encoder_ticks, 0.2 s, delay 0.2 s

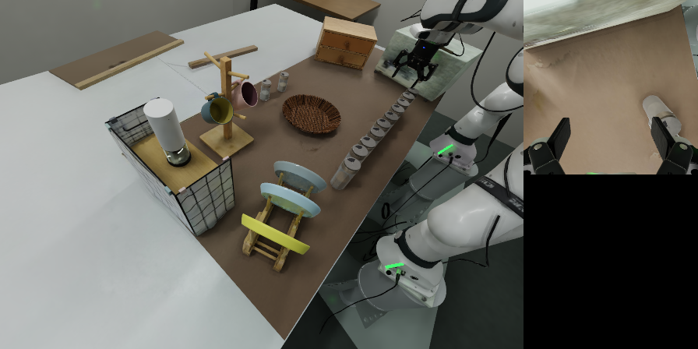R joints -12 -29 6 -133 2 104 107, 395 -408 243, 0 0 -100, -92 39 0, 87. L joints -39 13 -20 -96 4 108 -138, 370 -119 196, 0 -1 -100, 99 -16 0, 87. Camera 298 928 619, 32 -49 -81, -74 -66 11
1911,1714,2119,530,2075,3227,3261,87,1609,2194,1822,961,2099,3282,473,87

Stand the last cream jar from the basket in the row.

1911,1714,2119,530,2075,3227,3261,87,1617,2319,1847,1183,2126,3178,520,87
